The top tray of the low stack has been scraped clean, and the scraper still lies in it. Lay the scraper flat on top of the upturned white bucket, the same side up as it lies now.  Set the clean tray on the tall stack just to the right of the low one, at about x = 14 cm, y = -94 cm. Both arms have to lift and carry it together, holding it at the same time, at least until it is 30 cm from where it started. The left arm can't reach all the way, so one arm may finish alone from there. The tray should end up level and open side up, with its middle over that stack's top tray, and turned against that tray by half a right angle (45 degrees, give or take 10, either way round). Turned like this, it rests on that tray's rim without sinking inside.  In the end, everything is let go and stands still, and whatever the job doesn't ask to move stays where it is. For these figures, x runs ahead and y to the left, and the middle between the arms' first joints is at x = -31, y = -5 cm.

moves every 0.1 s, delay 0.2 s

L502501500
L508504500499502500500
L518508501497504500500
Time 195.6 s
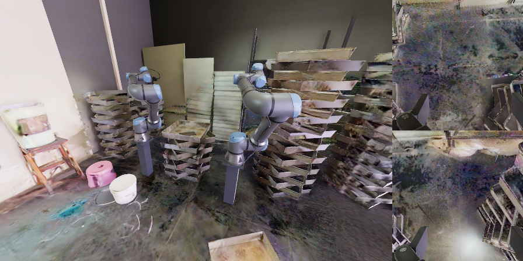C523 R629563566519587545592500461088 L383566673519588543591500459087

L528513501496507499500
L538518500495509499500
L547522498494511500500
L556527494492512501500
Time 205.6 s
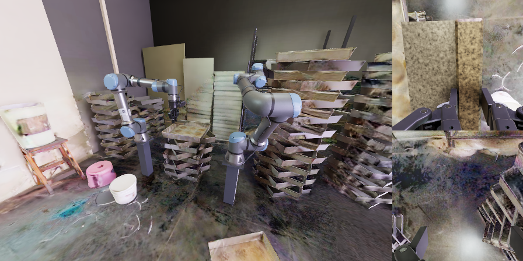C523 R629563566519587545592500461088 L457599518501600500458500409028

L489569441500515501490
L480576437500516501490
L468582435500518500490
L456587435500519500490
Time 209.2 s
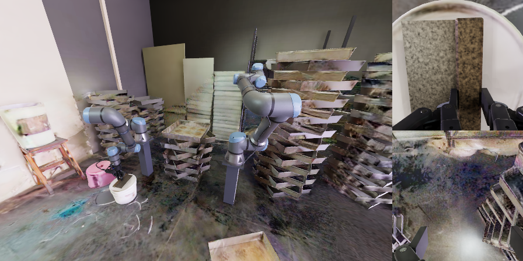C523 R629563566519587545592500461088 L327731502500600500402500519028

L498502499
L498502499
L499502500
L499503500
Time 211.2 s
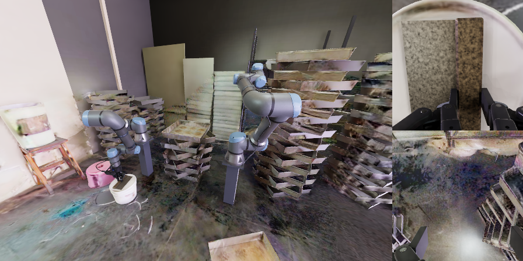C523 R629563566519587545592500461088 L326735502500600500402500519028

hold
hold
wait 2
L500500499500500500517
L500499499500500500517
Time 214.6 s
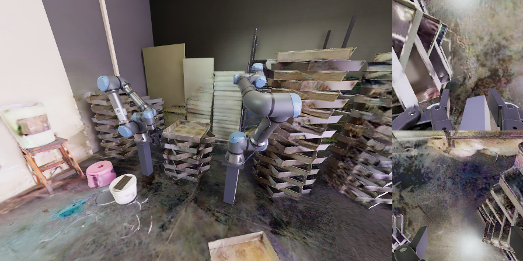C523 R629563566519587545592500461088 L415655534512598515438519424045

L536461536502485499500
L534460536502485499500
L528466533501486499500
L522472528501489500500
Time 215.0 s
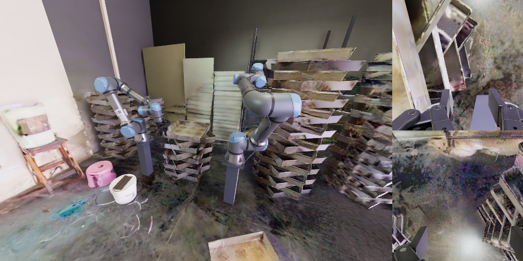C523 R629563566519587545592500461088 L431639548510597521456523413045

L514481520501492500500
L511485516500494500500
L505493508500497500500
L502497504
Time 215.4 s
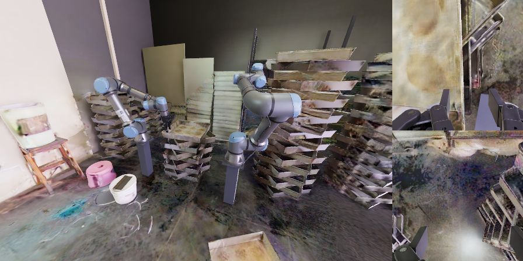C523 R629563566519587545592500461088 L437631556508597523466524409045

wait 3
R499500504
R495500514502500500500
R489499530505500499500
R480499546508501499500
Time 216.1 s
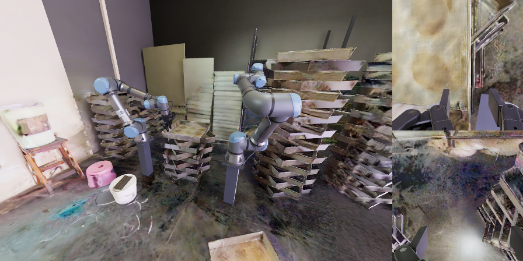C523 R628562568519587545592501461088 L438630557508597523468524409045

R470499559511501499500
R457499568513501501500
R443498573516501503500
R428498574517501505500
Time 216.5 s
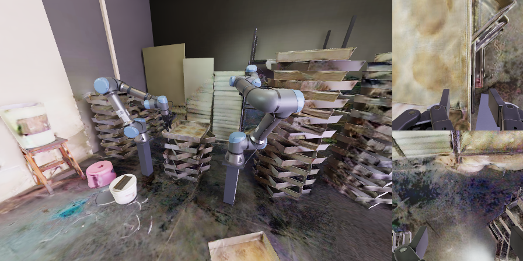C523 R618562588520580556592505461088 L438630557508597523468524409045

R414497570519501508500
R401497563520500511500
R391497552520500515500
R383497538519499518500
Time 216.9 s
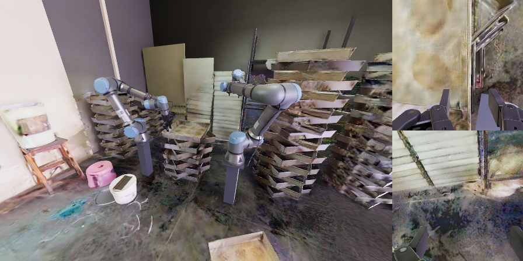C523 R589560614514566574590523463088 L438630557508597523468524409045

R379498523518498521500
R380499508517498523500
R385500494515497524500
R393500482512497525500
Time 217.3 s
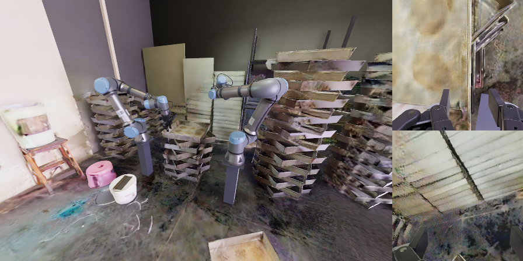C523 R545559625498547588581553474088 L438630557508597523468524409045

R404501474509496524500
R417503469507496523500
R432504468505496520500
R446504470503497517500
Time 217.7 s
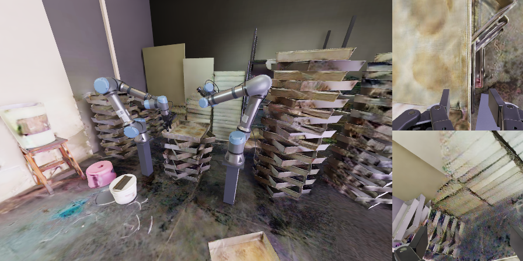C523 R508559617481532593561578486088 L438630557508597523468524409045

R462502477502498513500
R478502486501499508500
R491502494500499503500
R498501498
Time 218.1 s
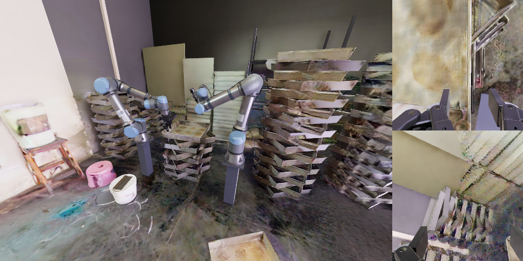C523 R492560608473524593546588491088 L438630557508597523468524409045

hold
hold
hold
hold
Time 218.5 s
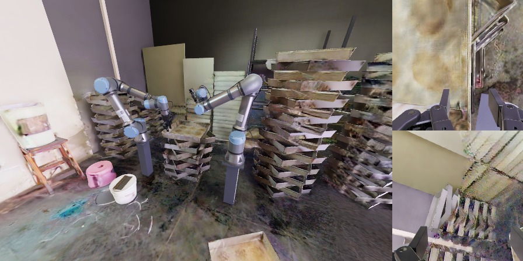C523 R492560608473524593546588490088 L438630557508597523468524409045

R498501499
R493504497501501501500
R485508493503501501500
R477513488504501502500
R471518482504501502500
R468523476505501503500
R466527469506501504500
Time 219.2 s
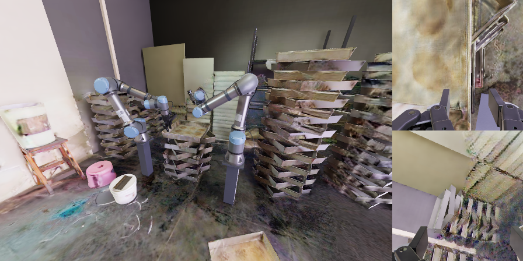C523 R484564604473520594544590494088 L438630557508597523468524409045

R466531462506501505500
R468535455506502506500
R473540449506502506500
R479544443506503507500
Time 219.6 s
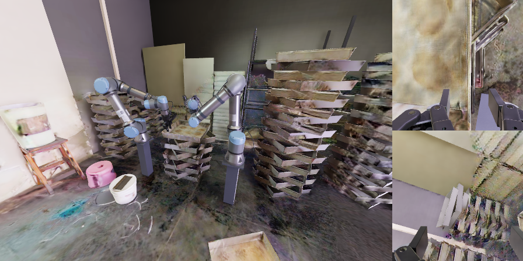C523 R472575591474511596538593500088 L438630557508597523468524409045

R488547439505503507500
R497550437504503508500
R507552437504503509500
R515554438503503509500
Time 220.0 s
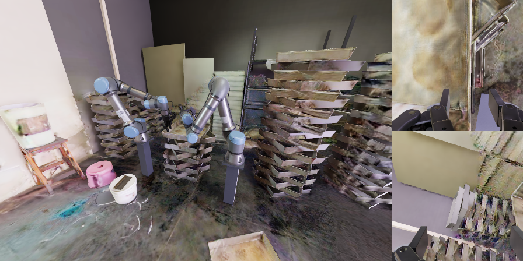C523 R467591569477502597529596505088 L438630557508597523468524409045

R524555441502503509500
R531555446500503508500
R538553453500503509500
R542552459499503508500
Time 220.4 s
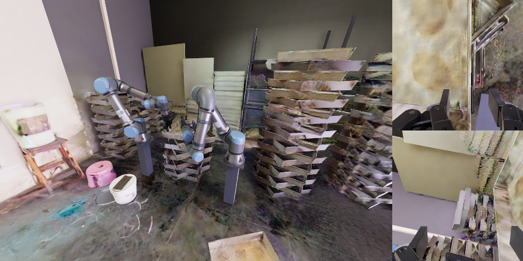C523 R475611547481496598517598507088 L438630557508597523468524409045

R544548466499503507500
R544545473498503506500
R543541480498503506500
R540537485498502505500
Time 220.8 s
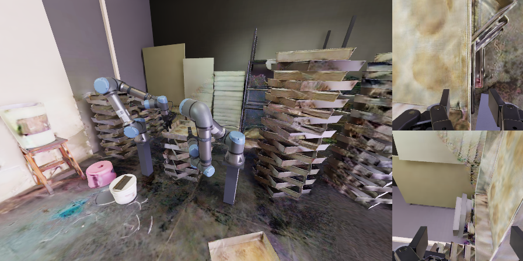C523 R490629534486497599508600505088 L438630557508597523468524409045

R536532490498502504500
R531527494498501503500
R525522497498502503500
R518516498
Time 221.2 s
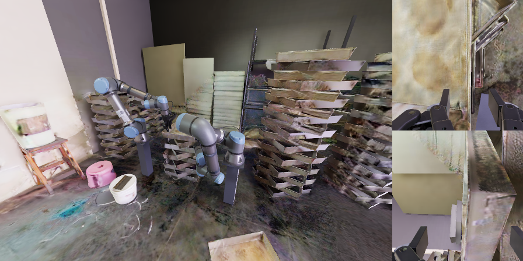C523 R503641529488498599502600502088 L438630557508597523468524409045

R510509499
R504504499
hold
hold
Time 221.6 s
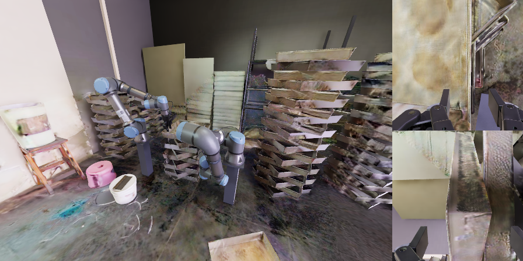C523 R509646529490500599500600500088 L438630557508597523468524409045

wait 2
R500500505 L500506501
R499500509 L501511501
R499500513 L501516502
R499500509 L501511501
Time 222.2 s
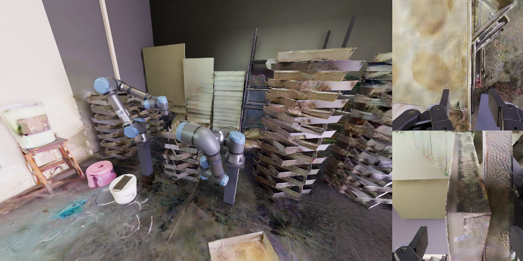C523 R509646530490500599500600501088 L438632558508597523468524408045

R500500508 L501511501
R499500508499501500500 L501511501
R499500510 L501514501
R499500509 L501512501
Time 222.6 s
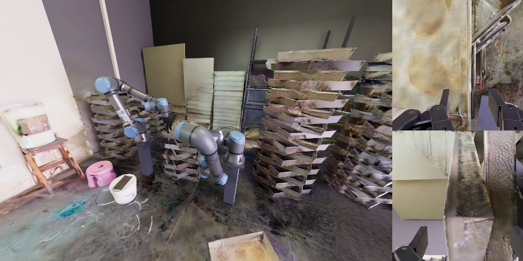C523 R509646533490500599500600500088 L438636558508597523468524409045

R499500508 L501511501
R499500508 L501510502
R499500508 L501510502
R500500507 L501509502
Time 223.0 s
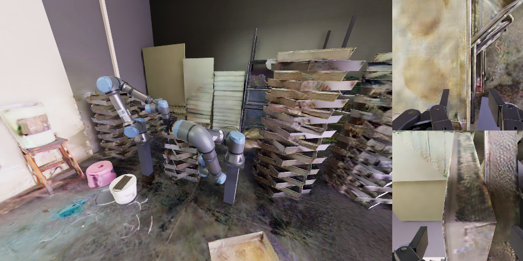C523 R508646536491500600500600500088 L438640558508597523468524409045

R500500506 L500508502
R500500505 L500507501
R500500504 L500505501
R500500504 L501505501
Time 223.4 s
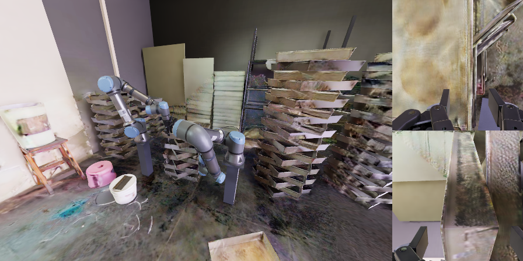C523 R508646538491500600500600500088 L439643559508597523468524409045

R500500504 L501505501
R500500504 L500505501
R500500503 L500504500
R500499503 L500504501
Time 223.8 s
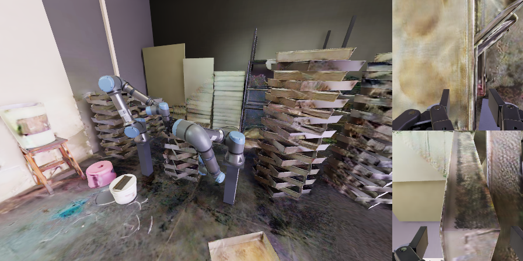C523 R508646540491500600500600500088 L439644560508597523468524409045

R499499503 L501504500
R499500503 L500504500
R499500502 L500504500
R500500502 L500503500
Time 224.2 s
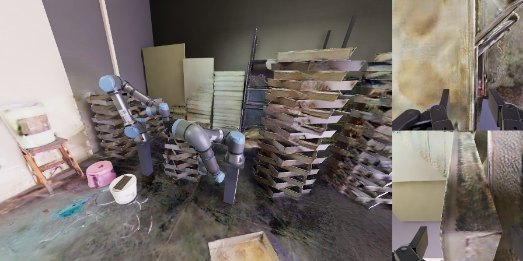C523 R508646541491500600500600500088 L439646560508597523468524409045

R500500502 L500503501
R500500503 L500503501
R500500502 L500504501
R500500502 L501503500
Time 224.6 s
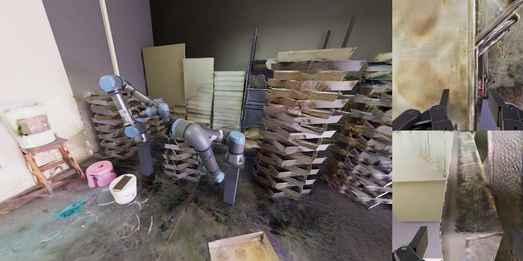C523 R508646542491500600500600500088 L439647560508597523468524409045

R500500502 L500503500
R500500503 L500503500
R500500503 L500503500
L501502500
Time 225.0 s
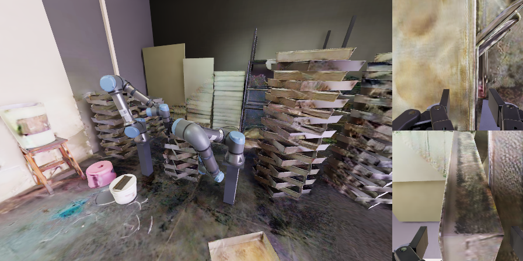C523 R508646542491500600500600500088 L439648560508597523468524409045

hold
hold
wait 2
R500500500500500500460 L500501500500500500460
R500500500500500500460 L500500500500500500460
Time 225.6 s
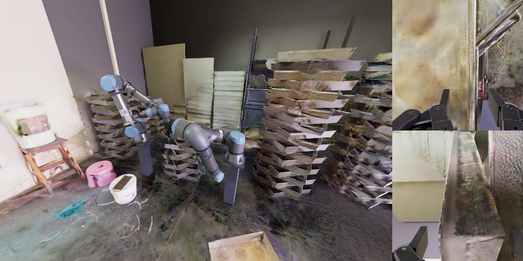C523 R508646543491500600500600500088 L439648560508597523468524409045

R500500500500500500460 L500500500500500500460
R500500500500500500460 L500500500500500500474
R500500500500500500460 L500500500500500500489
R500500500500500500460 L500500500500500500494
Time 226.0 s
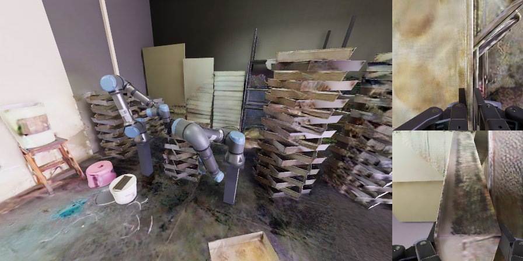C523 R508646543491500600500600500063 L439648560508597523468524408006

R500500500500500500460 L500500500500500500494
L500500500500500500494
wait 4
R500497500 L500497501
R500495500500501500490 L500495503500501500494
R500488500501503500490 L501488506500503500494
R500484500500504500490 L502484508500504500494
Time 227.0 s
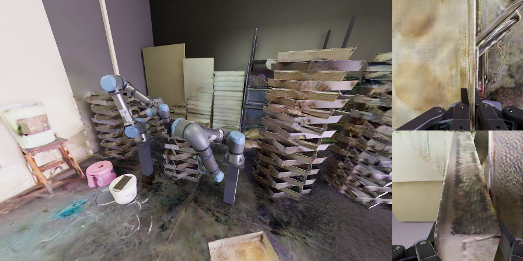C523 R508646543491500600500600500063 L439648561508597523467524409006

R500474500500506501490 L503474513500506500494
R499467501500507501490 L505467518500507500494
R499456501500510500490 L507456524500510500494
R499451501500511500490 L509450527500511500494
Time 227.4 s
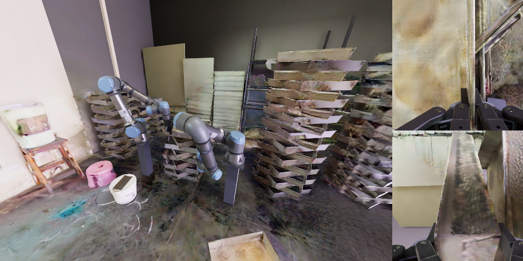C523 R508637543497500600500600500063 L440639565509597522461524411006

R501448503499512500490 L512447529500511499494
R504449506500511500490 L515447530500510499494
R508451513500509500490 L518450533500509499494
R510454517500508500490 L520452535500509500494
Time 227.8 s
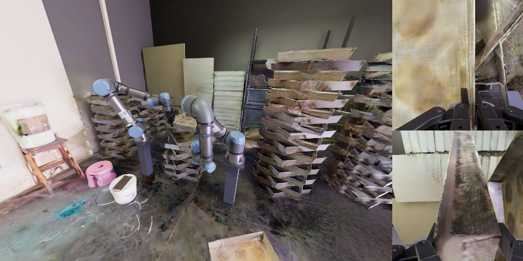C523 R508618544512500599500600500063 L444621575512597520449524417006

R512456522500507501490 L522456538500508500494
R513457523500508501490 L523457538500507500494
R514457524500507500490 L523458538500506500494
R514457523500507500490 L523457537500507500494
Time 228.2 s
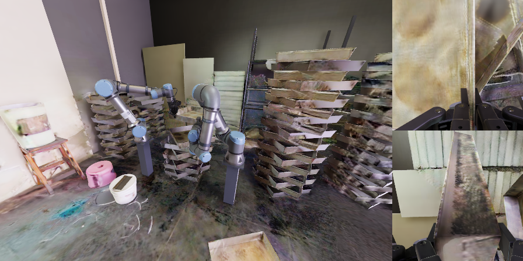C523 R511604550520500598500600500063 L451606587514597519442524422006

R515457523500506500490 L525457536500507500494
R516458523500506500490 L526457536500507499494
R518458523499506501490 L527458536500506500494
R518458523499506501490 L528458535500506500494
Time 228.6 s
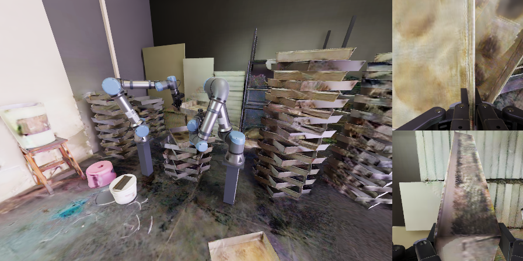C523 R517588559529499596501600501063 L460590601516597518435524428006

R520459523500506500490 L530458535500506500494
R521459524500506500490 L530460535500506500493
R522459524500506500490 L531460535500506500494
R522459524500506501490 L531459534500505500494
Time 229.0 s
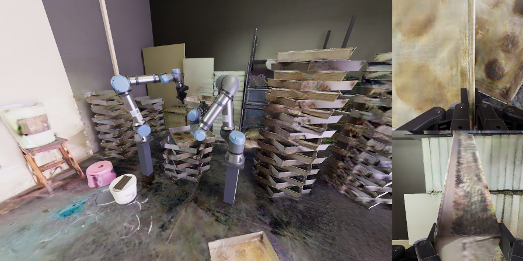C523 R525571568537500593501600500063 L472573615517597516429524434006

R523459524500505500490 L531459534500505500494
R523459525500505500490 L531459533500505500494
R524458525500505500490 L532460533500505500494
R524459525500505500490 L532460533500504500494
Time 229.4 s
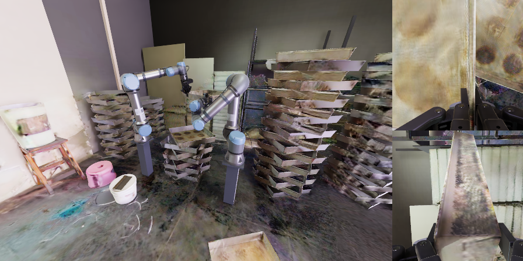C523 R533556577543500590500600500063 L483558628518597515425524439006

R522465521500503501490 L528465528500504499494
R518471518500503501490 L523472523500503500494
R513479512 L516480515
R511484510 L513485512
